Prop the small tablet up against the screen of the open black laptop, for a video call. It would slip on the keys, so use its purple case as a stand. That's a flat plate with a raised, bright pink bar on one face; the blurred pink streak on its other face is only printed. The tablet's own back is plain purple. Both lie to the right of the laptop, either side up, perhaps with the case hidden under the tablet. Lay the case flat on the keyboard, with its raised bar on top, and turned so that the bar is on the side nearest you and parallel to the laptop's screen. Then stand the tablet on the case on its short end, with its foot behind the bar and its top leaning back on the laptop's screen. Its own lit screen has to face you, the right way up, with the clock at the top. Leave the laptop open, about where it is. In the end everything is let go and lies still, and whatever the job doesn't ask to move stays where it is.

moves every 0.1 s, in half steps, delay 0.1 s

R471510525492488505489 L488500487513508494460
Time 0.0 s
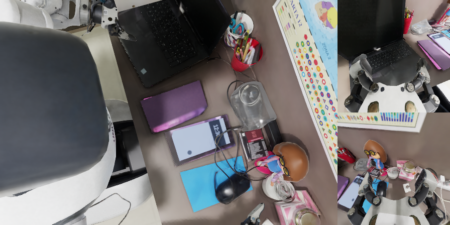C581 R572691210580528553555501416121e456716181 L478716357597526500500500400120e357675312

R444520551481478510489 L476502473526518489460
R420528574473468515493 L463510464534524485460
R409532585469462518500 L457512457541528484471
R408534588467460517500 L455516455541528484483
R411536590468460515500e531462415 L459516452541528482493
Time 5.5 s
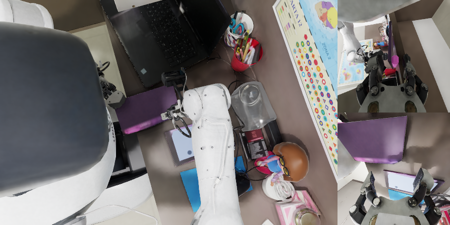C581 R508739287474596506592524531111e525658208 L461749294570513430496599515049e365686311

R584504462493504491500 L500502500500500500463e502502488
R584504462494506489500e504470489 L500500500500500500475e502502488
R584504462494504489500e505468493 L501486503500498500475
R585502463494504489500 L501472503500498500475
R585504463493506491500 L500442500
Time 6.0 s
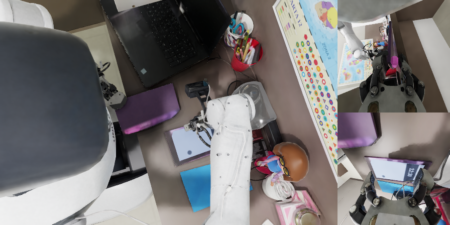C581 R529741276482598500594518528111e526653204 L461748293571513431496599515026e365686309

R584504462493504491500 L500422500
R553500475497504492500 L499448502
R521498491e502486501 L499482502
R506496502e500486504
R506496502
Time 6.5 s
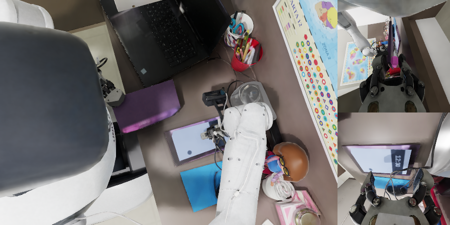C581 R541742270486599497596514524111e526651203 L462737293571513431496599515026e361680309

R503496503
R504496501
R504496501
R504496501
hold
hold
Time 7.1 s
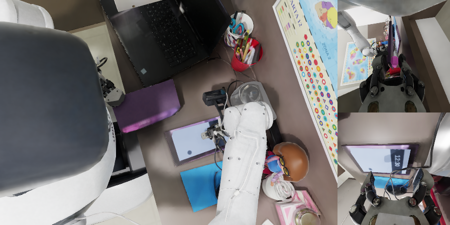C581 R542741270487599497596514524111e527650204 L461737294571513431496599515026e361680309

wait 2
R500518500 L499474502484498509490
R500534500 L501446503466496515490
R495544496 L500430506454494519490
R495544496 L502424511446494522490
R497536497 L504430517446494524490e481468542
R494528498 L508434523446492524490e484468541
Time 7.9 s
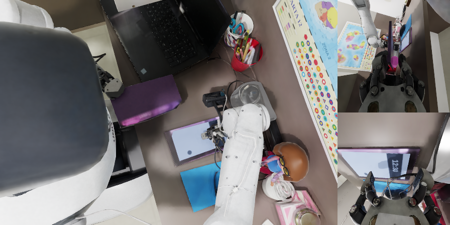C581 R542749271487599497596513524111e526654205 L463721296575498434481595476026e358675313

R485516494 L507442526446494524490
R475508492e501492496 L509448531446494524490
R459504488e502488488 L513456539446494524490
R450502485 L516460543446492524490
R442502484 L518468548446492524490
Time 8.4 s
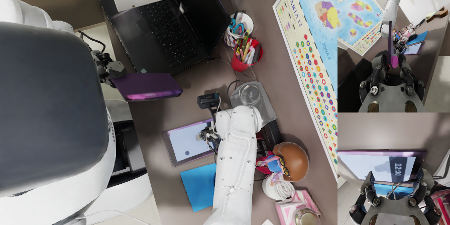C581 R538751270487599497596513524111e526654204 L466707304581484444467568434026e355670319

R442502484 L519474550446492522490
R443502482 L520482553448492523490
R443504482 L521486556446492524490
R442502484 L522492560446492524490
R442502484 L522498560446492522490
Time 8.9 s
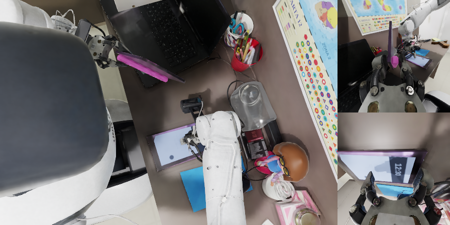C581 R525751266487599497596513524111e527653199 L471700319590478462465517408026e355669319

R443502482 L523504563446492522490
R443502482 L524510565446492524490e501496537
R442502484 L524520565447492525490e503488559
R442502484 L522528560447494525490
R452504486 L522536560446494524490
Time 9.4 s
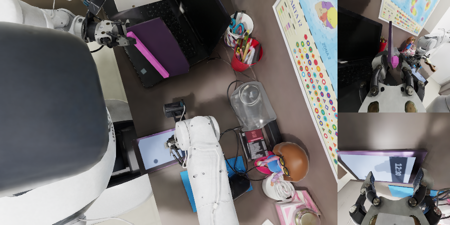C581 R512751263487599497596513524111e526652195 L478701337597482482476461411026e355668325

R460504487 L522540560446494524490
R476504491 L522546560447494525490e523476590
R487504495 L520550559447494525490e529474591
R493504495 L519562557447496526490
R493504495 L517566556447496525490
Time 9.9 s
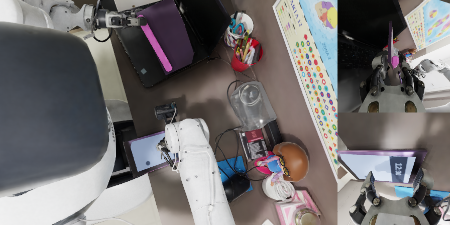C581 R505751261487599497596513524111e526653195 L484713356600500496498415448026e361663347

R493504495 L518570554447494525490
R493504495 L518574554447494525490
R495504496 L513562539458496520490
R496502499 L509550531468498515490
L505528515484500507490
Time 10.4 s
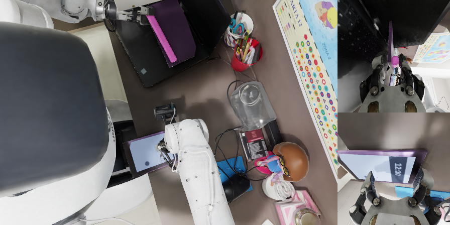C581 R505751261487599497596513524111e526653194 L487728369598517499517402489026e370660362

L502508505e503508499
hold
hold
hold
hold
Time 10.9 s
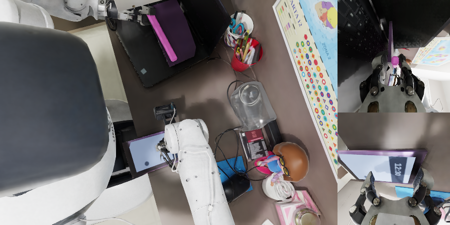C581 R504751261487599497596513524111e526653194 L488732370598520498520402496026e372661364

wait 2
R510478502 L504508501
R517454505 L506516500
R534430494511494489460 L507520498
R541422477523486479460 L507520498
R547434456534480468460 L507520498
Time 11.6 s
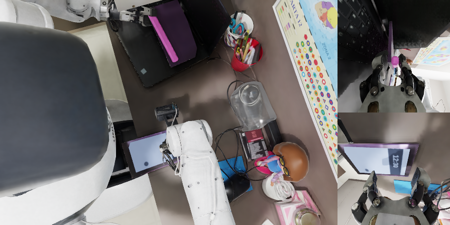C581 R507742259490600501595509529089e525648187 L489735370598520498520402496026e373664364

R553448441543474461471 L507520498
R552456432543474461483 L505510498500500500514
R550456432543476461493 L503502499500500500511
R550456432543476461500e335540324 L504500500496498516521
R549456429544478464500e301554349 L509500499493496529513
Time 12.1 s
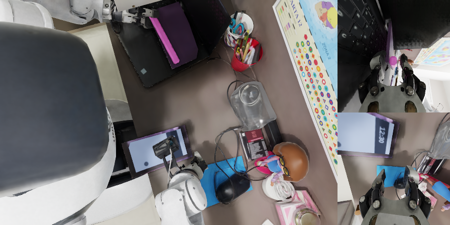C581 R521730245519590539580463547051e505644149 L490738371597523498523403497038e375666364

R530466434544480464500 L511498494495500539518
R511474438543478461500 L509506493498502549512
R459490452545476462500e317518463 L507508492502504550514
R424504458545476462500e348496483 L507510492502504550508
R379522474540476468500 L496506494500502534500
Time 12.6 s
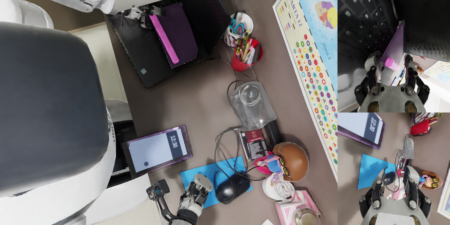C581 R521721234531555578546420538051e462653127 L492740371580560499560420500062e379653372

R364532486535480471500 L489498496502502518500
R357534493534478473500 L477504498499500513500
R354536495532478474500e579508501 L477502498500500511500
R362542496530478473500e583546507 L475502499
R361546499531474476500 L475500497e472508478
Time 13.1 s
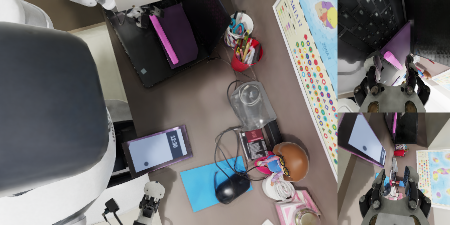C581 R488726232525516595513402513051e455654127 L489741371570572499572430498065e379650373

R409570501525482475500e393620527 L471504497e468510472
R445596509519490484500e384634545 L473502498
R496600511509500493500 L466490500
R517596505 L458478498
R514556501 L444456500e431494424
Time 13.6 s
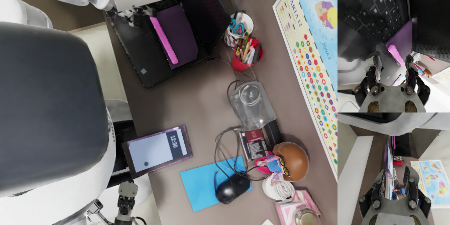C581 R470746232515500599502400500051e442676134 L482739371569572498572431498065e371650366

R512518502e473522520 L434436500e421490400
R508500501e479506509 L460456504
R507500498 L486486503
R505502498
R504502500
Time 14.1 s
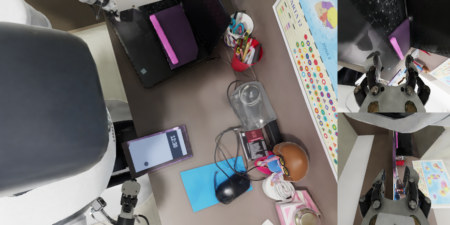C581 R471750233515500599501400500051e437682139 L473730371569572499572431498065e360649353

hold
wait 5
R505500526
R509500553
R513492565
R512492563e467532536
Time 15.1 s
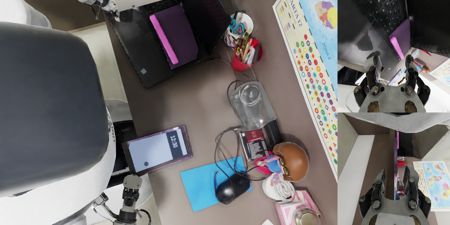C581 R473751239515501599501400501051e436685141 L472730371569572499572431498065e360649353

R510494551e465528536
R512494541
R506496522501500498460
R503496510501500498460
R499498502500500500462
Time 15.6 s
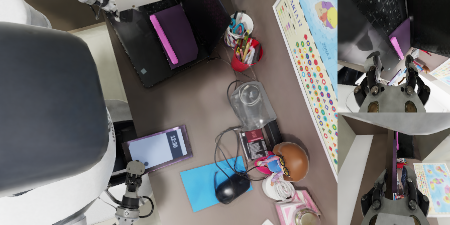C581 R475751249515500599500400500029e431690147 L472730371569572499572431498065e360649353

R499498502500500500481
R500500500500500500491
R500500500499500502491
R500498500499500502491
R500482500
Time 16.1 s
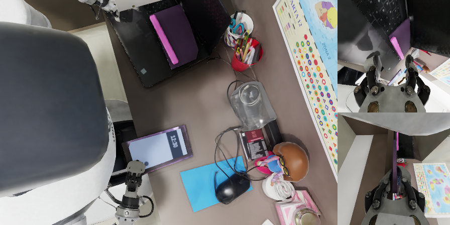C581 R475750249515500599500400500010e431691147 L472730371569572499572431498065e360649353

R500466500
R502440501
R502424501e483458478
R499416502e481454478
R498416499
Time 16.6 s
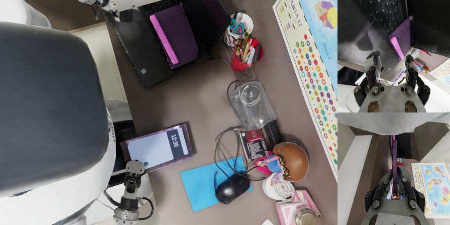C581 R475739249515502599501400501010e430684142 L472730371569572499572431499065e360649353

R500446500
R497480501
hold
R502496501
R502496501
R502496501
R502496501
R502496501
hold
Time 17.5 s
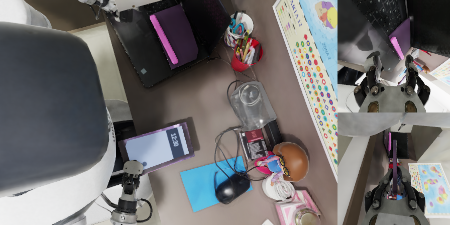C581 R475731249515501599501400501010e429678139 L472730371569572499572431499065e360649353

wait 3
R509488514501498498491 L518490466494514489495
R518476531501494498491 L535478432487528478495
R527464545503490499491 L546470409482540469500e509540504
R531460553502488501491 L554464394480546464500e518554514
R534456556501488498491 L561460393479546462500
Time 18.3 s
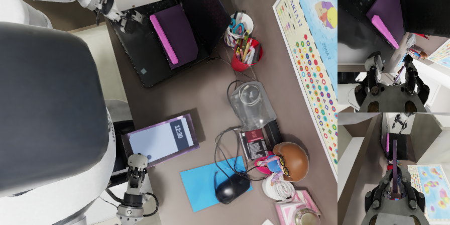C581 R479726255511501599501400501010e432682140 L479725354577558474558419491060e363652355

R532454555501488498491 L558462390479548462500
R533454554503488499491 L558462390479550462500
R534454556503488497491e553544518 L559464388480550464500
R534454556503488497491e558546523 L559464388480548462500
R535454554501488498491 L557462387480550462500
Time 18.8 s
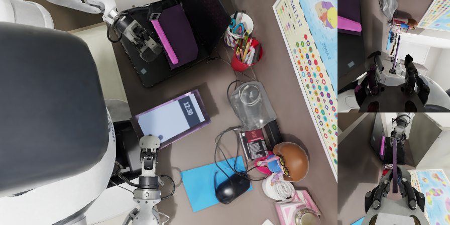C581 R488716269501501600501400501010e442691144 L494715324570521432522403492060e379665368

R527462545501490498491 L556468400484540470500
R522466537503492497491 L558470411487530473500
R511482521 L551480425493516484500
R505496508 L547490439498502495500
R497504501 L533494455
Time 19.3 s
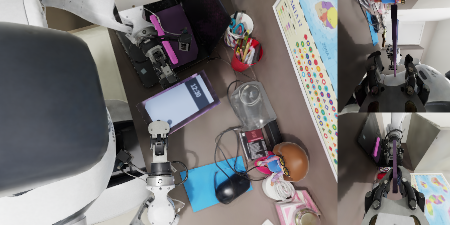C581 R493709277494500600499400500010e451699150 L506710301551501414501400499060e398685367

Re511494494 L523494464
Re511494494 L513496484
L506496496
hold
hold
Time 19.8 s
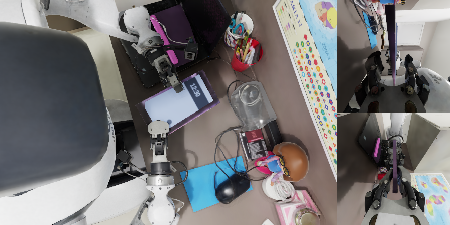C581 R493709277494500600500400500010e452699149 L509709295552500414500400500060e402690364

L502498501500500500460
L502498501500500500460
L502500501500500500460
L500500500500500500471
L500500500500500500484
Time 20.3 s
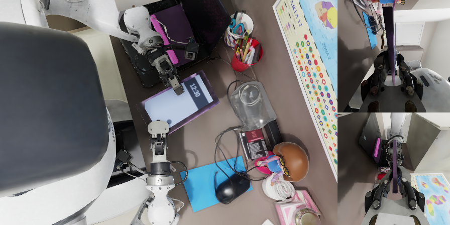C581 R493709278494500600500400500010e452698149 L510709295552500414500400500013e402690364

L500498500500500500491
L500498500500500500491
L500498500501500498491
R501502496500500500540 L499498502
R502500494500500500540 L499498502
R502502473500500500540 L500500500
R501502453499500502523
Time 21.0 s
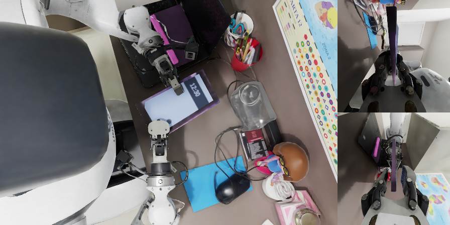C581 R493709276494499600500400499043e453697148 L510709295552501414500400499010e402690364

R501504438497500501510
R502504430
R512504442491498518500 L504494501507502483491
R522502459486498535500 L507490505515504467491
R532494472484498545500 L510484506523506453491
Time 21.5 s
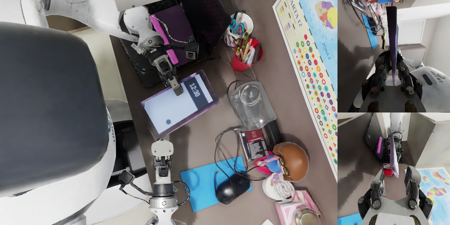C581 R496709262494502600510401503059e453686138 L510708295550499414491400496010e402691364

R537494476481498555500 L512482507526506446491
R541490482479498554500 L512480507524506443491
R542490486480498552500 L512480509524506443491
R545490496482500553500 L512480509526506444491
R544492502481502555500 L510480508526504444491
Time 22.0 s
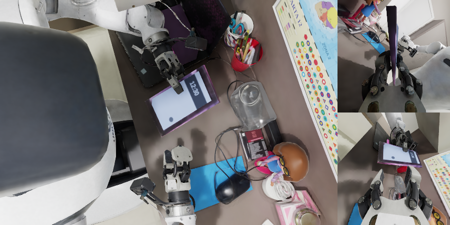C581 R504707258488515598554418519059e461681136 L511705296543497410448417478010e406694362

R540492513481500555500 L510478508524504443491
R539492522482500553500 L509480505524506445491
R538492534483500554500e566530541 L509480505524506443491
R536492540483500555500e584504533 L508480507523506442491
R533498543481498555500 L493490506526510446491e539396603
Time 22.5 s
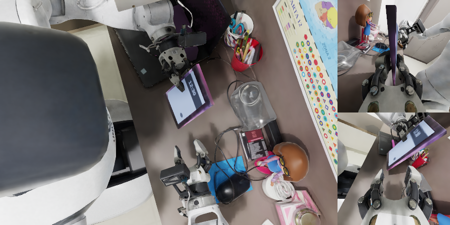C581 R513706261478524595587461530059e473689144 L513701296538497407415458467010e411696361

R533498547480498557500 L487492506527512448491e528426567
R524500554484500545500 L487492506518508466491e518450541
R516504553487500534500 L495494502504504491491
R492512564493498517500
R481520572 Le509478514
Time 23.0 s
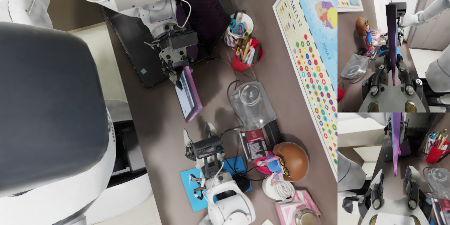C581 R519707275466526591594510532059e492689154 L512699297532501405406490468010e416682374

R474516561 L503498503e510472519
R481512544 L503500503
R493506523e508502512
R497502507e508494501
hold
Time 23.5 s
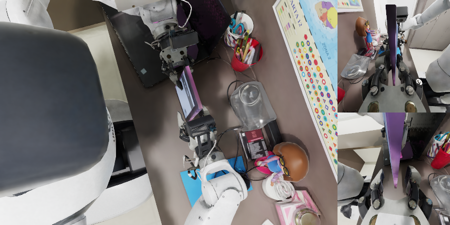C581 R515710286465526590594510533059e495694162 L512699297532501405406490468010e418679376

hold
hold
hold
hold
hold
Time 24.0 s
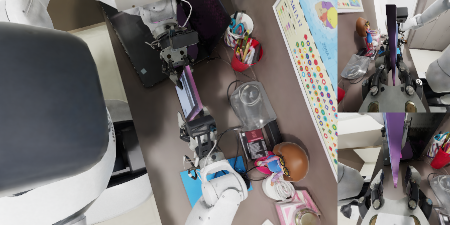C581 R515710286466526590594510533059e495693162 L512699297532500405406490468010e418679376

R502502501500500500460
R502500501500500500460
R500500500500500500460
R498500499500500500472
R497500501500500500485
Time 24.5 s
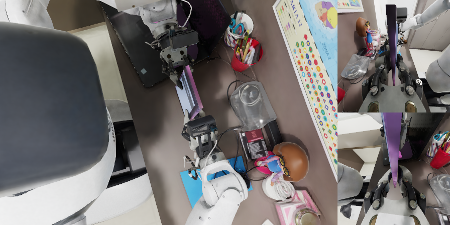C581 R515710286466526590594510533016e495693162 L512699297532500405406490468010e418679376

R498500499500500500491
R498500499500500500491
R500500500500500500491
R500500500 L499500504500500500540
L497500507500500500540
L481504544502498501532
L466508577502496501513e469442529
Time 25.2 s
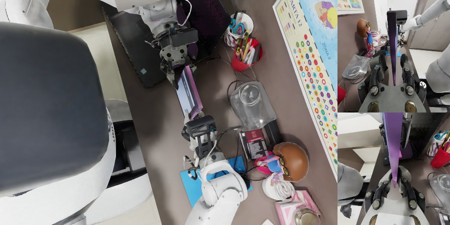C581 R515711286466526590594510533010e496694163 L511698299533499405406490468042e416675377

R504500549499496504491e532504545 L436514587501478503500e432392538
R509502598497490507491e552514598 L409518578503464503500
R510498624496488509491 L380522560502458507500
R513498625496490509491 L372522553501456509500
R514500624497490507491 L366528551502456511500
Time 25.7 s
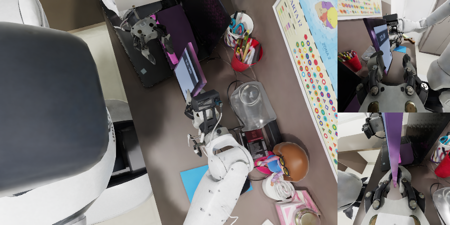C581 R516712301460527588592516537010e503696177 L497697319556497417417493445050e403647384

R513500621497488507491 L367526553500454511500
R506506616495490507491 L370522557499452508500
R501510612495494507491e500478633 L374522558499450508500
R486522596499496504491e484486612 L421518531499472508500
R478526584 L471512504499494508500
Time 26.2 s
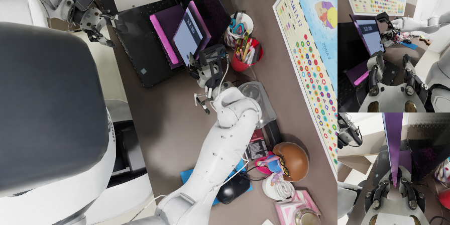C581 R518715331451527583587523544010e509692211 L466700334586498449449492414050e409625384

R473530569 L496504499
R470532559 L496504499
R479528537 L496504499
R486524518 L496504499
R490516505 Le486500497
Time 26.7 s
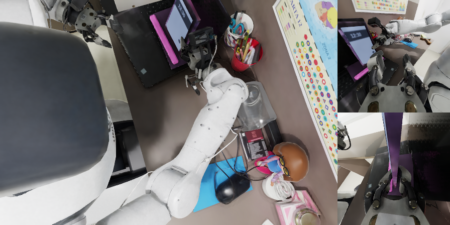C581 R511723347450527583586524544010e503690228 L463701335588500452452490413050e409625384

R486510499e506500490 Le484500498
R490504498e510496491
R497502497
hold
hold
